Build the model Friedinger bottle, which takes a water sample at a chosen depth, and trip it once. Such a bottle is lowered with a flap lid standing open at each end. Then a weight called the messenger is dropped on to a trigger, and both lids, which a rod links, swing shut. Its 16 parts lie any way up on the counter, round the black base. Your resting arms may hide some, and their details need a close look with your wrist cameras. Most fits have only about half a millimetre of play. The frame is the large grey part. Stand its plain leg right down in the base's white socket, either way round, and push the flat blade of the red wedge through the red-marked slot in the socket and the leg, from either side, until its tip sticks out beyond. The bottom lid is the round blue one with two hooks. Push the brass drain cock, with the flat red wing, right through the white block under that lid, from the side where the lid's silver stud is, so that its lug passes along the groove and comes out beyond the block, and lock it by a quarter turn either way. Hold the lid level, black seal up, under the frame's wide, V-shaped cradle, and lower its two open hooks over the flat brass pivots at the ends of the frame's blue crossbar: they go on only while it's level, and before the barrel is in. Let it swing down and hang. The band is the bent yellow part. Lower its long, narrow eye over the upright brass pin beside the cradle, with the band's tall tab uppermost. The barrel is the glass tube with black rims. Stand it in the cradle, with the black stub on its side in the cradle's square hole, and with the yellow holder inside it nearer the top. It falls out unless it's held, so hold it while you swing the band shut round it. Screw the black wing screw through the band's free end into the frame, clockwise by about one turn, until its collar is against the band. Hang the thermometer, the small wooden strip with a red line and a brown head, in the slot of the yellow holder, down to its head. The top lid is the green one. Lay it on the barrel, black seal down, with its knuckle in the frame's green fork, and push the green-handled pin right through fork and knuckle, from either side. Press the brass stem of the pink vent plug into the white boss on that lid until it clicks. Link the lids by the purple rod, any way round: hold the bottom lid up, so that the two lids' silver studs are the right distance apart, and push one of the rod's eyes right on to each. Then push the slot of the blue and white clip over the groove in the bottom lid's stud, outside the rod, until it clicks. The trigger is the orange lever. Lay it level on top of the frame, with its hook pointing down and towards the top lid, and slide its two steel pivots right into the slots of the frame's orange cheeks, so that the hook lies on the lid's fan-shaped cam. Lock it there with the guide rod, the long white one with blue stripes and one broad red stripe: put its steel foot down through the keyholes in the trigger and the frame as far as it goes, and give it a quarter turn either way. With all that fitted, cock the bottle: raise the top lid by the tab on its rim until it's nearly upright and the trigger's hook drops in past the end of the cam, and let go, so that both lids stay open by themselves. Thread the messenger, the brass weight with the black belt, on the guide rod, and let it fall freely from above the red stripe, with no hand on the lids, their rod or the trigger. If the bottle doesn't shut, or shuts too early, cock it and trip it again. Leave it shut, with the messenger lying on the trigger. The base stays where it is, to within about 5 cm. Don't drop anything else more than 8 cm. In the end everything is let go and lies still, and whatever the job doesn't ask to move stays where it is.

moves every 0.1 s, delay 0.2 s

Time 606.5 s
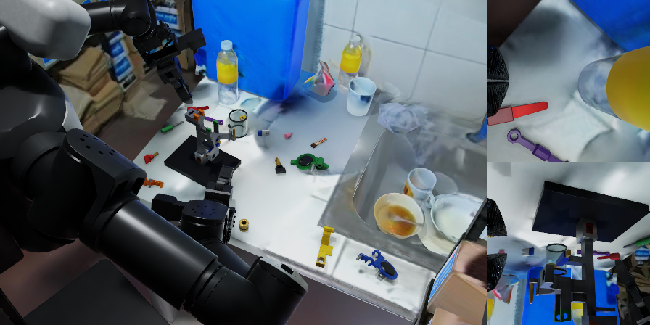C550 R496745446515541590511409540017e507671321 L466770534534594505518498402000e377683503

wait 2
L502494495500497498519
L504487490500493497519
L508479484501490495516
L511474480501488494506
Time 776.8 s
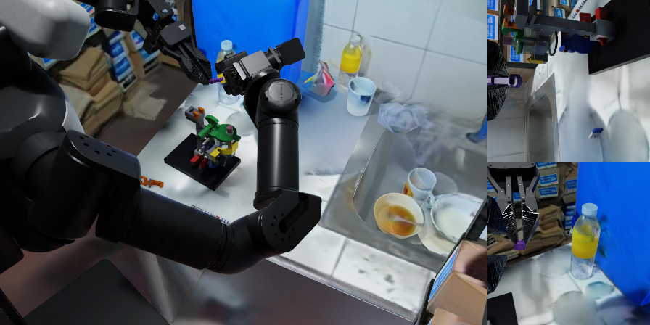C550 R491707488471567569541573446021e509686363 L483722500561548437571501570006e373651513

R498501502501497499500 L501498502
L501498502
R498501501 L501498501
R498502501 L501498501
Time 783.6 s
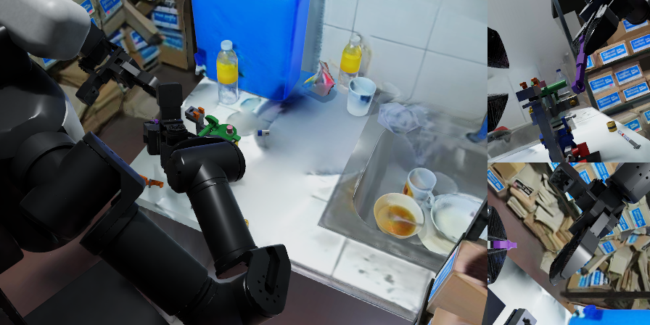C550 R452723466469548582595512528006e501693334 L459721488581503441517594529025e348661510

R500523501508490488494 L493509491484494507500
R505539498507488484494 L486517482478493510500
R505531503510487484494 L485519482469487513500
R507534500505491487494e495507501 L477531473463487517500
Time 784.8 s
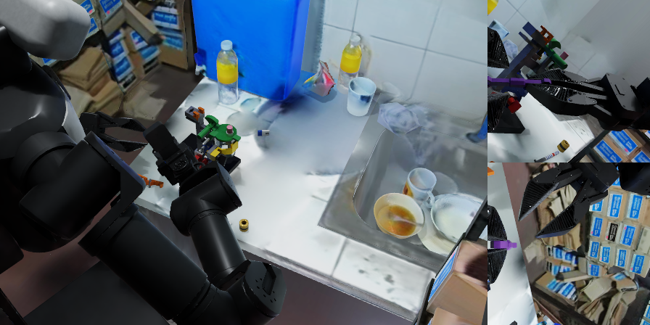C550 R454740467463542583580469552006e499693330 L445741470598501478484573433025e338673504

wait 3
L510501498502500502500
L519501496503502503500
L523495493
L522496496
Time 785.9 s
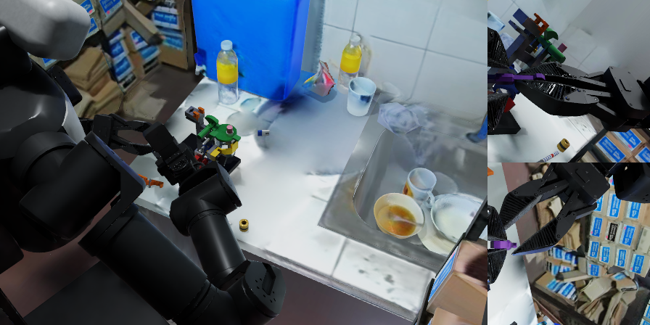C550 R454740467463542583580469551006e499693330 L453742468597504476481574435025e343674505

L502498500501500499484
L501499500501500500490
L501499500500500500490
L501499499500500500490
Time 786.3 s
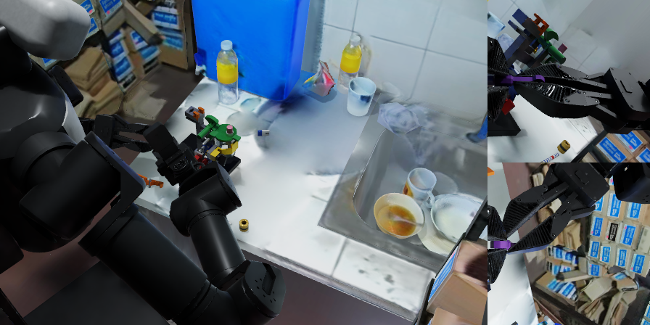C550 R454740467463542583580469551006e499693330 L454742468597504477481574435011e343674505

hold
R500499500500500500514
R500499500500500500509
R500499500500500500507
hold
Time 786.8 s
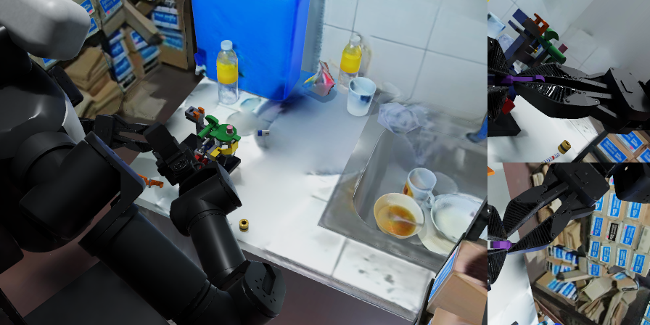C550 R454740467463542583580469551010e499693330 L454742468597504477481574435011e343674505

R505497492
R508493484
R514489474
R516485467
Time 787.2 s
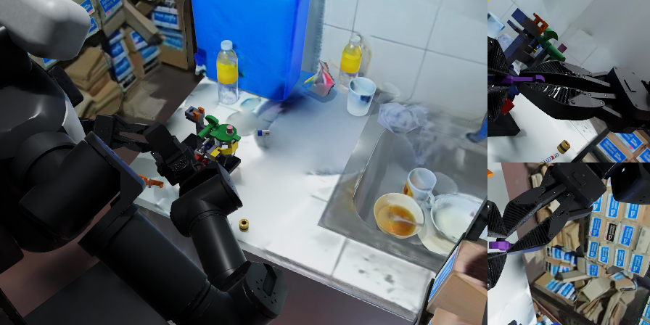C550 R455738464463542583580469551014e499689327 L454742468597504477481574435011e343674505

R515488472
R510493480
R515498482496501511486 L512496495492496498490
R522501481493502522486 L524492489484491497490
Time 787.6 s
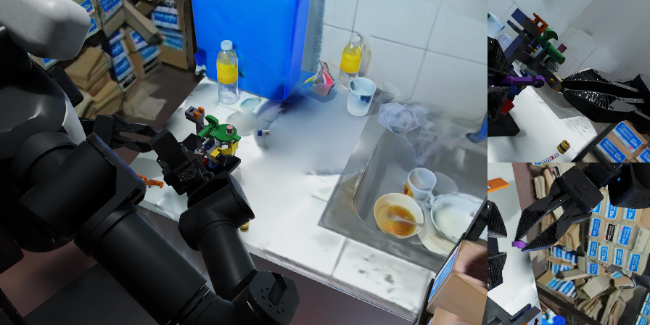C550 R459733454463541583580469551014e501680319 L454742468597504477481574435011e344675505

R538507479490504531491 L536489477475488496490
R543507476489504538500 L544487472469485495490
R547509481488505540500 L540487471472487495490
R544507488487505540500 L533489475477490496490e522535480
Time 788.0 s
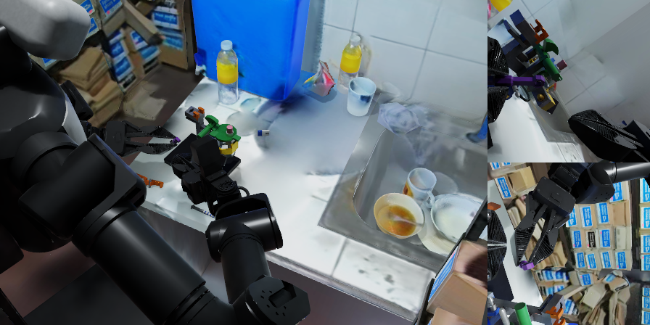C550 R470731444447529580585515551000e502676316 L468738463600495497500549413011e352684502

R540505497488505541500e496525514 L520494486485493497490e510524484
R540502504489505541500e496530521 L511496493492496498490
R539502510489505541500 L504500499497498500490
R539501516489505540500
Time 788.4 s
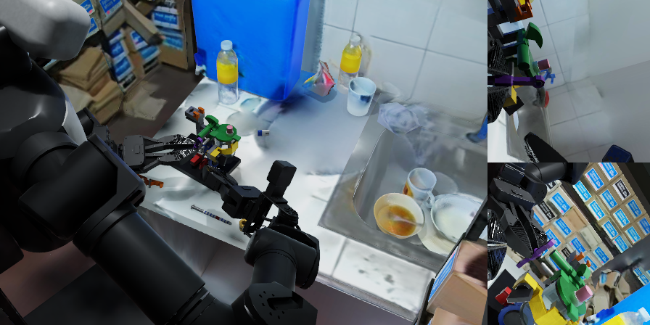C550 R483733441440511579564565541000e501681320 L477734456599491508510528405011e360694497

R537500525490505541500
R534502530489505541500
R526502526492504530500
R520501519495503519500
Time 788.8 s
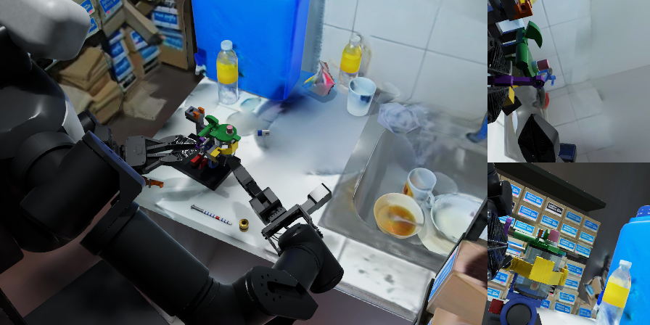C550 R498734449448484584506597522000e502692337 L478734456599491509511527404011e361695497

R510502509497501509500
R503501503
hold
hold
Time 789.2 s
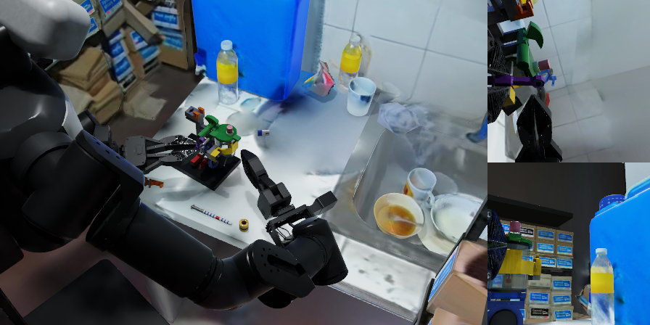C550 R503734454453479585490598519000e502695348 L478734456599491509511527404011e361695497

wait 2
R497500504
R495499509
R492495514
R491492516
R494486510
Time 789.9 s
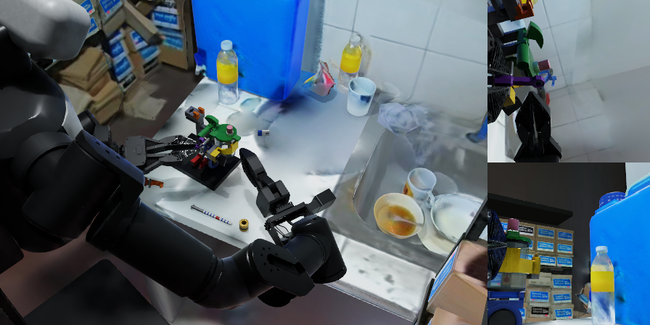C550 R502733457452480586490598517000e502696348 L478734456599491509511527404011e361695497

R497481503
R499479501
R497479502
R494479503
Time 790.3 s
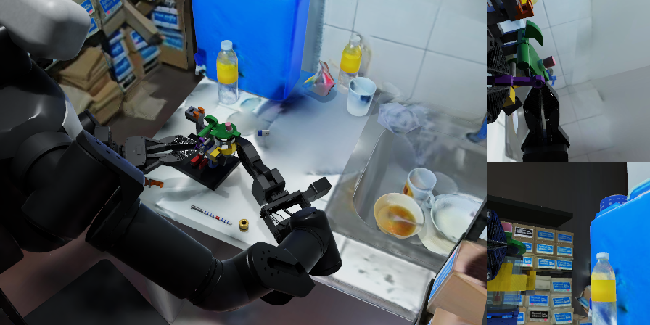C550 R500726460453480586490598518000e502695346 L478734456599491509511527404011e361695497

R493480504
R492481505
R491482506
R489484507e494505494
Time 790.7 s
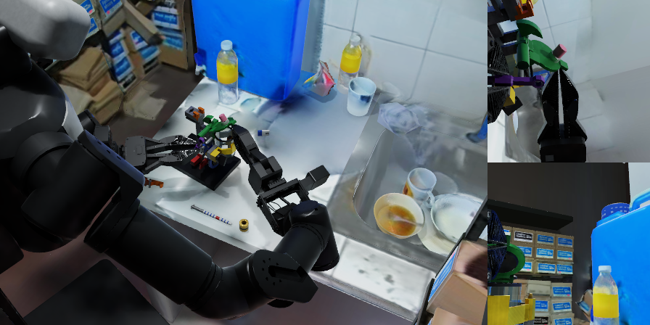C550 R497718462452479586490598518000e502694342 L478734456599491509511527404011e361695497

R487486508e494506495
R486487510
R484489510
R487493508
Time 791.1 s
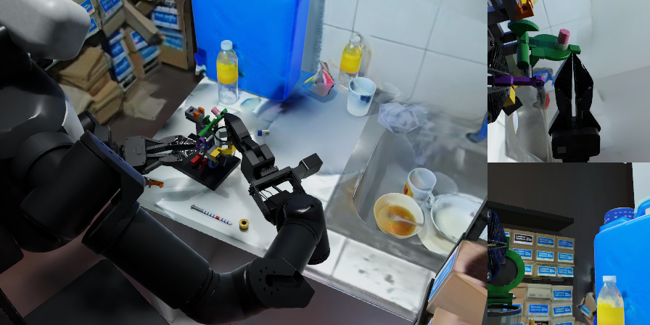C550 R493713465452480586490598518000e501695340 L478734456599491509511527404011e361695497

R490496505
R495498504
R497498502
hold
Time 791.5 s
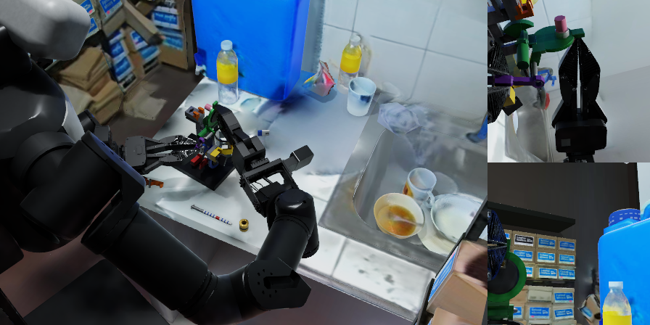C550 R488711468452479585490598518000e500696340 L478734456599491509511527404011e361695497

hold
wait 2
L503502500
L506503501499499502490
L505502503
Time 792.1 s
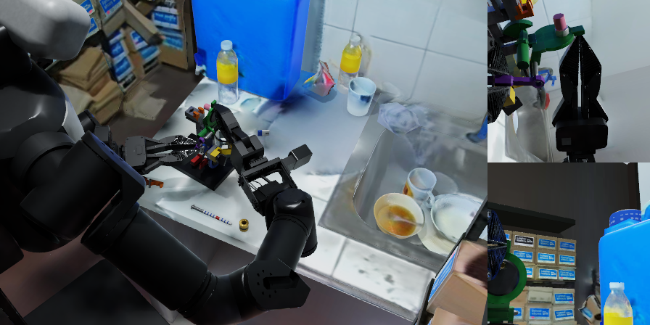C550 R488710468452479585490598518000e500696340 L478735456599491509511527404011e361695497

L504498502
L503497504
L503498504
L504498506
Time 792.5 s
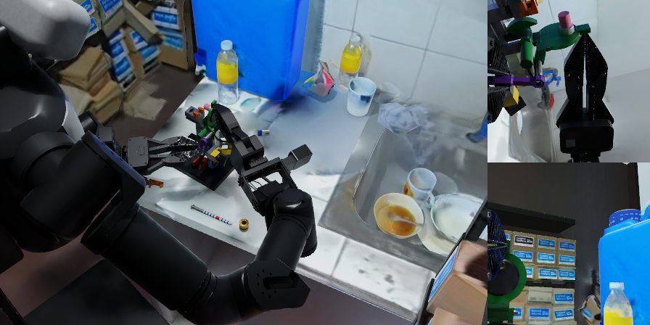C550 R488710468452479585490598518000e500696340 L479736456599494510512526404011e362695496

L505499507
L505498508
L505499509
L505499510
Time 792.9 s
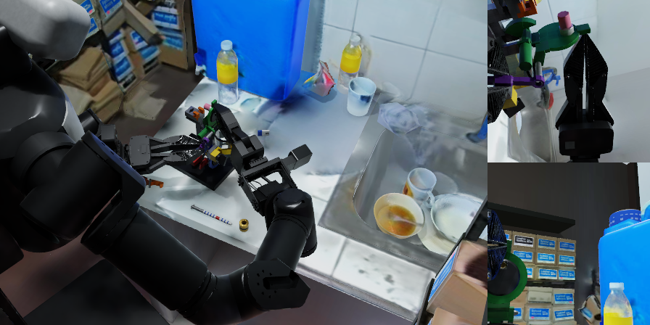C550 R488710468453479585490598518000e500696340 L480736457599494509511526404011e362695497

L505498511
L504498510
L503499509
L502499509
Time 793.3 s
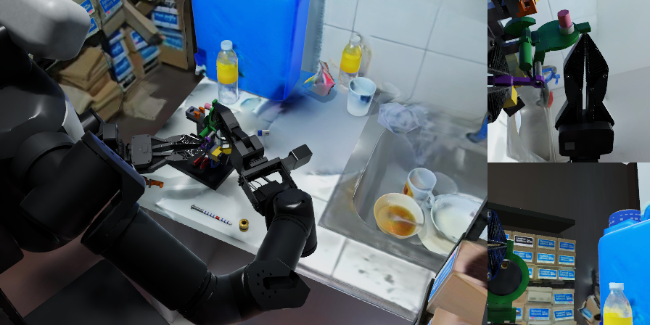C550 R488710468453479586490598518000e500696340 L481735458599494509510525404011e362695497

L502499509
L502499509
L502499509
L502499509
L502499509
L501499507
L501499507
L501499506
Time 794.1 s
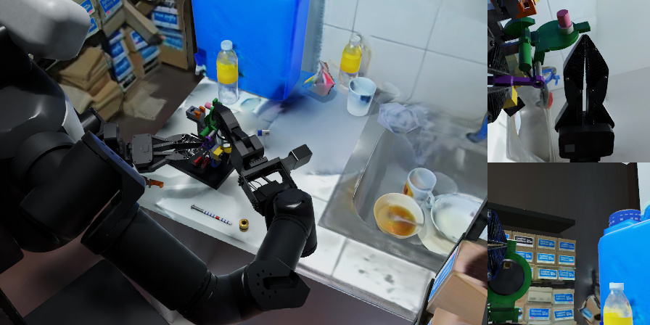C550 R488710468453479585490598518000e500696340 L482735458599493509511526404011e363695497

L500500506
L500500505
L500500502
hold
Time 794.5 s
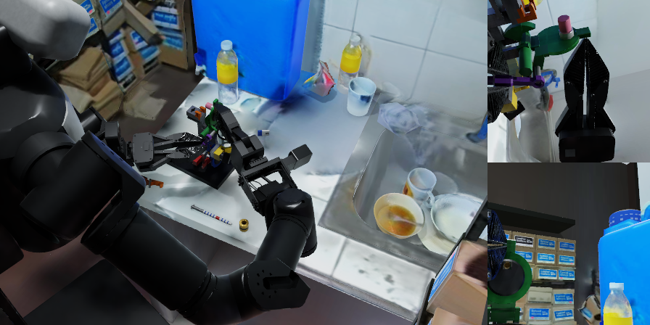C550 R488710468453479585490598518000e500696340 L482735460599493511512526404011e363695497

hold
hold
L501500500
L502500502
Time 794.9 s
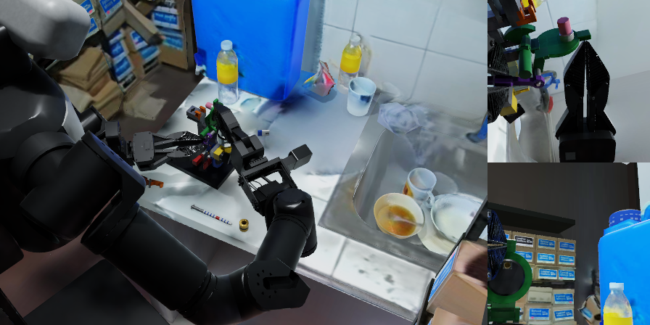C550 R488710468453479585490598518000e500696340 L482735460599493511512526404011e363694497

L504500504499501499490
L505500504
L504500503
L503500501
L502500501
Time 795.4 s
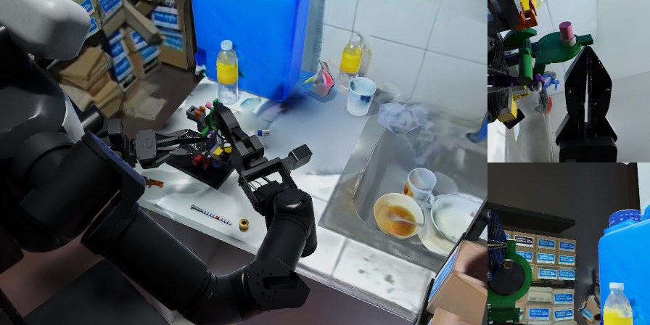C550 R488710468453479585490598518000e500696340 L484735462599492510512525404011e363694497

L502500500
L502500500
L503500501
L503500501
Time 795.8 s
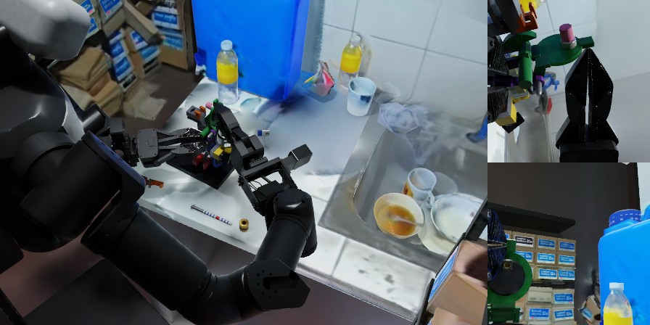C550 R488710468453479585490598518000e500696340 L484735463599492510512525404011e364694497

L502500501
hold
hold
hold
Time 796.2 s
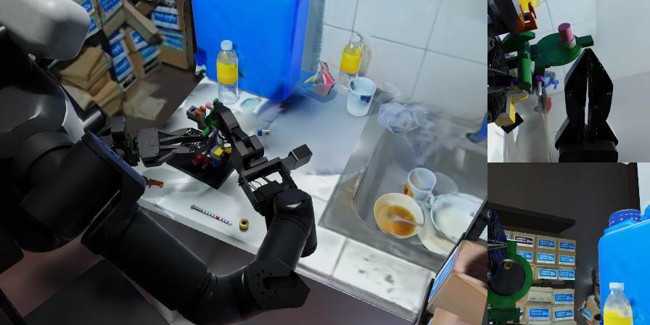C550 R488710468453479585490598518000e500696340 L485735463599492510511525404011e364694497

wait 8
R501501502
R501501503
R502500504
R502499505
R502499505
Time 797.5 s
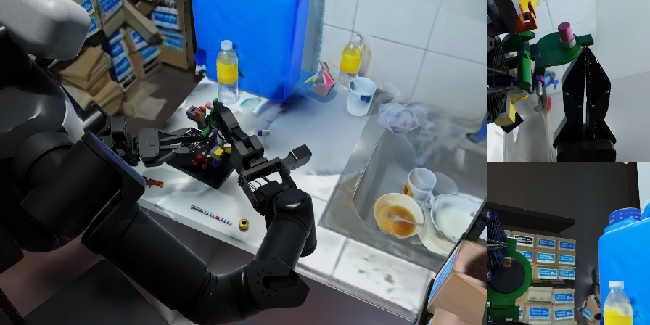C550 R488711469452479585489598518000e500696341 L485735463599492510511525404011e364694497

R502499504
R501499503 L500501500500500500514
R501499502 L500501499500501500507
hold
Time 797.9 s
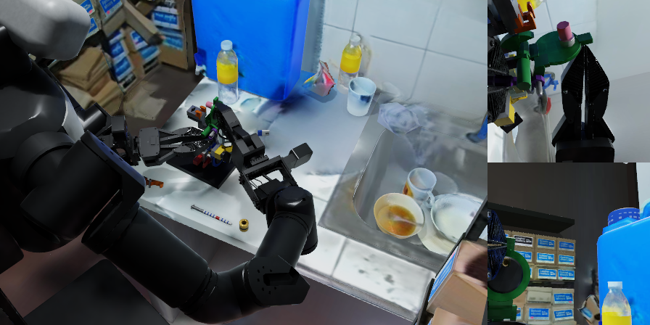C550 R488711470452479585489598518000e500696342 L485735464599492510512525404012e364694497

hold
L492500499
L485501498
L477502496
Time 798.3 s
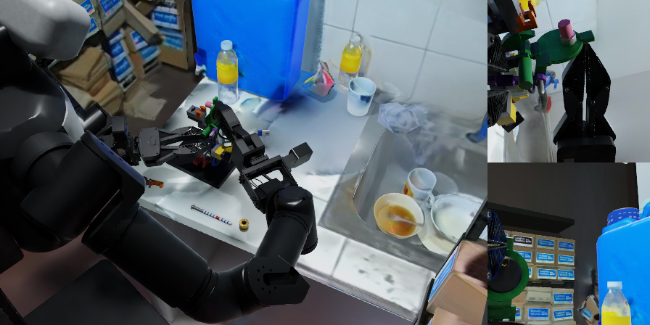C550 R488711470452479585489598518000e500696342 L485735464599492509511525404017e363694497

L472503493
L477503493
L484502493
L492499494
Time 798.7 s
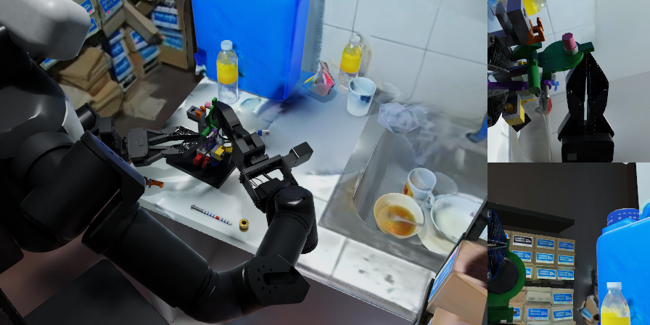C550 R488711470452479585490598518000e500696342 L476736464599492510512526404017e359693498

L496500495
L498499495
L498499495
L498500495
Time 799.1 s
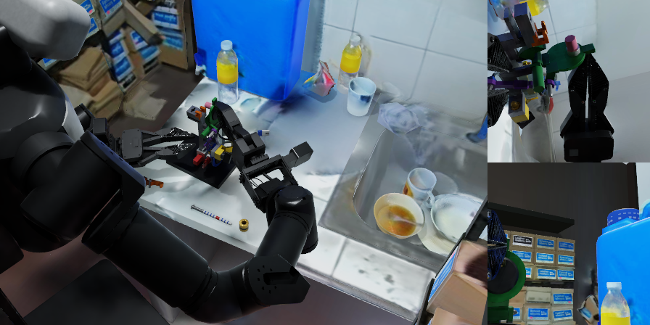C550 R488711470452479585490598518000e500696342 L475736464599492510512526404017e357693498

L498500495
L498499495
L498499496
L498499495
L498499495
L498499495
L498499495
L498499495
L498500497
L499500498
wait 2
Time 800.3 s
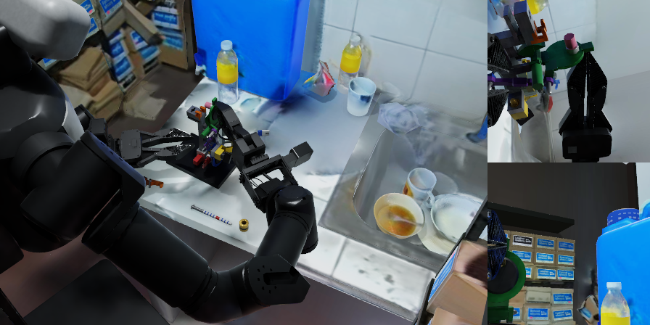C550 R488711470452479585490598518000e500696342 L474736463599492509511525404017e357693498

R504502497
R508503495
R513506492
R517508490
R517511489
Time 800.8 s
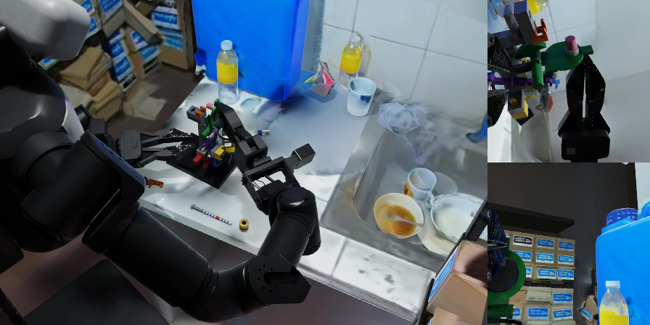C550 R491712469452479585489598518000e501696343 L474736463599492509511525404017e357693498

R516513490
R514516491
R512516493
R509517495
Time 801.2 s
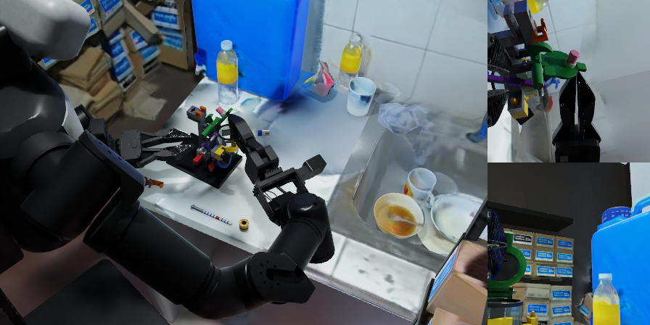C550 R497717464452479585490598518000e502695344 L474736463599492509511525404017e357693498

R508518495
R507519496
R506520497
R503519498
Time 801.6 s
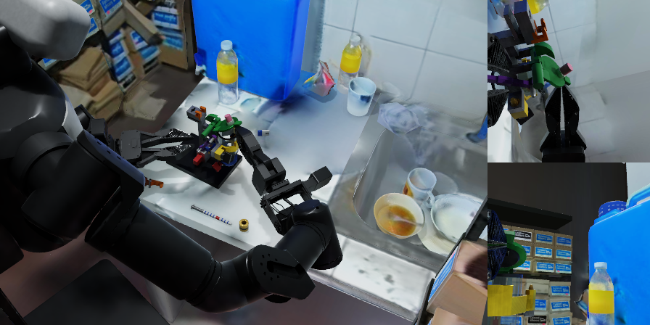C550 R500724462452479585490598518000e502696347 L474736463599492509511525404017e357693498

R501519499
R501512500
R501506500
hold
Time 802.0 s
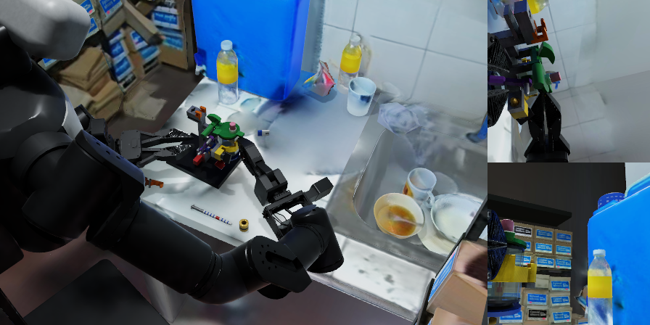C550 R501732461452479585490598518000e501697352 L474736463599492509511525404017e357693498

hold
hold
hold
hold
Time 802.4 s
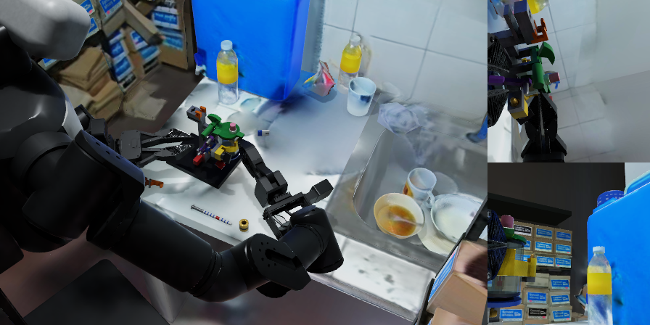C550 R502733461452479586490598518000e501697353 L474736462599492509511525404017e355691499

hold
R507503487 L494489505502501508500
R514506475 L488478510505503516500
R512507481 L481458519508505522500
R504503494 L477449521509506528500
L478441522509506528500
L481438522510506526500
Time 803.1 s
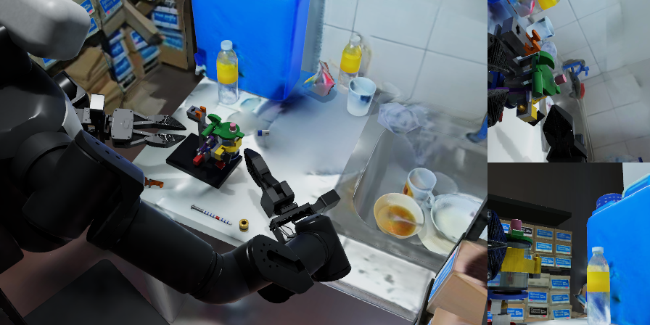C550 R505734455453479586490598518000e502696351 L466728468596528503493534406017e342671505

L490444527509503526500
L500449530507500526500
L511460531506496528500
L519465534505493530500e598461520
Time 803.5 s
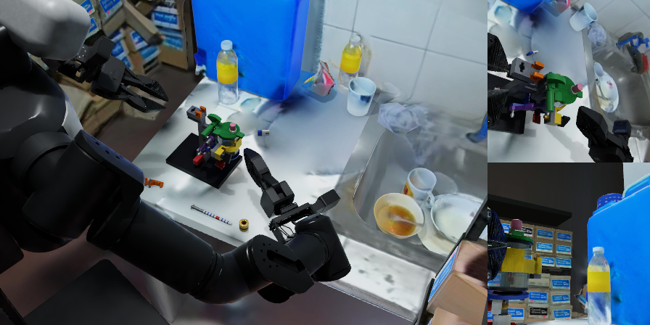C550 R505734455453479585490598518000e502696351 L459715475579562501475534409017e338651507

L529479530506490531500e615461507
L539490525508488529500e617457488
L540508521508487524500
L537519523507486521500
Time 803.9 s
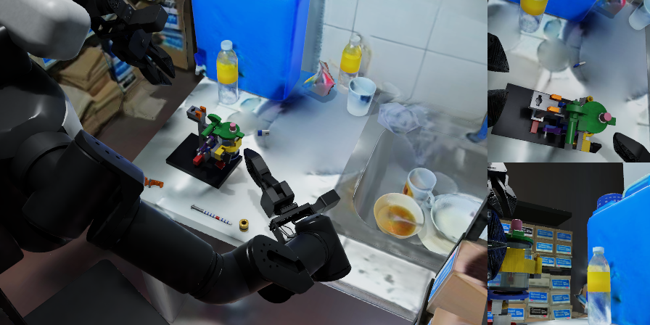C550 R505734455452479585490598518000e502696351 L464707486544589514473528408017e371638511

L537527520502486511500
L540529516498487502500
L538536511492487493500e517524495
L541539507489487487500e502532505
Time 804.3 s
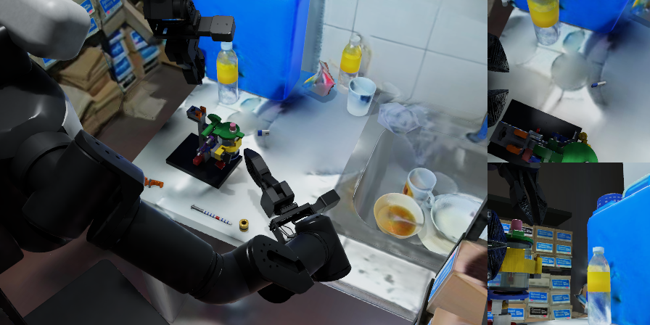C550 R505734455452479585490598518000e502696351 L482717494519595525486528405017e404633501

L538540509489487485500
L539540507488487484500
L537539506488488484500
L536539507488488485500
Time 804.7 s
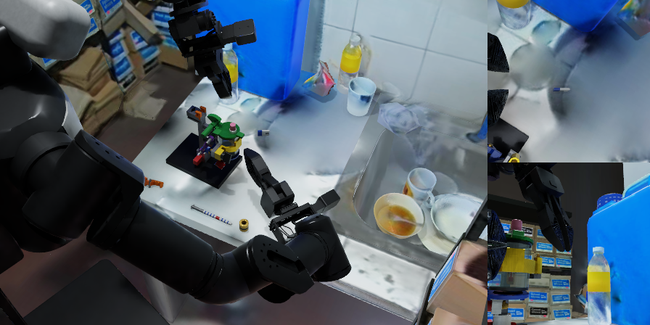C550 R505734455452479585490598518000e502696351 L498731497534592517505516401017e406644501

L521537505492493492500
L506534503497497497500
L502531499e501524495
L499533499e502524494
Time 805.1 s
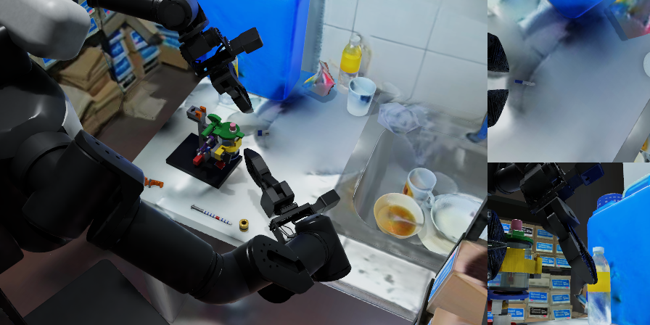C550 R505734455452479585490598518000e502696351 L510746499548587510519501402017e405657501

L500524497
L500515499
L501506501
L499503501
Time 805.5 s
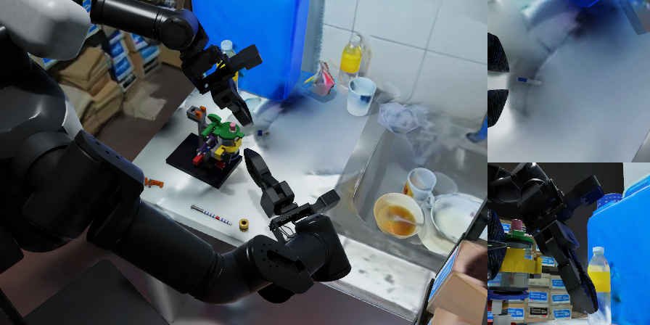C550 R505734455452479585490598518000e502696351 L510757499548587510519501402017e406665499

hold
hold
L508513503500509500500
L516526506500519500500
L513525508501512501500
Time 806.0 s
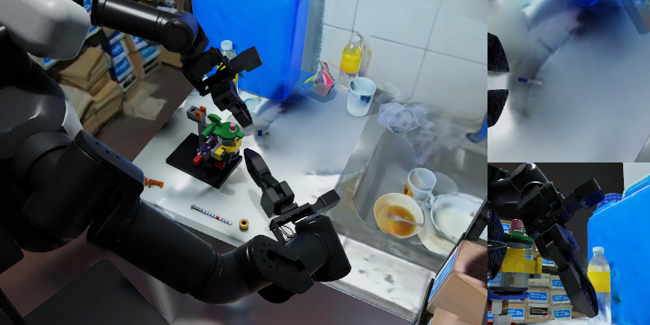C550 R505734455452479585490598518000e502696351 L512760498549587506513500401017e408666497

L509518508
L506512502
L503509501
L502503501500499500483
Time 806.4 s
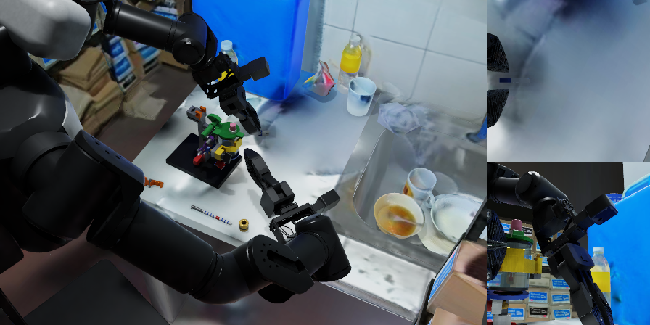C550 R505734455452479585490598518000e502696351 L516768500549587502503501400017e414668491

L501501501500499500483
L500500501500500500490
hold
hold
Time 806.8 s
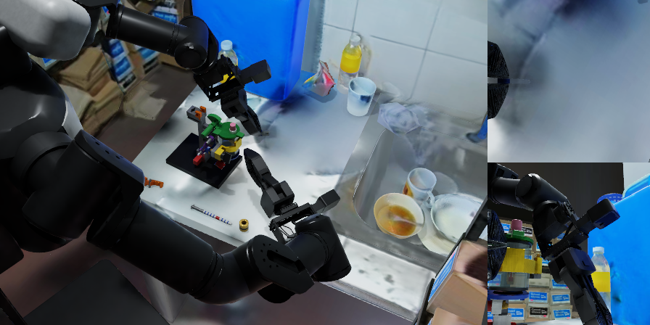C550 R505734455452479585490598518000e502696350 L517769500549587502503501400004e415669490

hold
R493499492497498492500 L500491500
R486499484494495484500 L500481500
R480497476491493476500 L501468502
R472498474489492471500 L501460503
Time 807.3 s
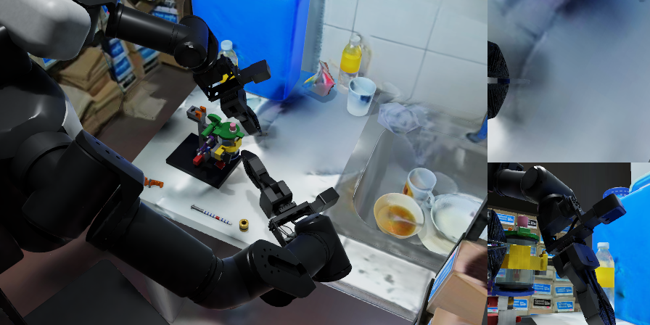C550 R503735453449486585497599514000e502694346 L516768500549587502503501400004e414667491

R467502478491494468500 L489455503510507493497
R463509484492497466500 L477452503520514487497
R456518491494502466500 L464454499523517485497e429493539
R454523496496505467500e485487465 L462455497523518485497e430495529
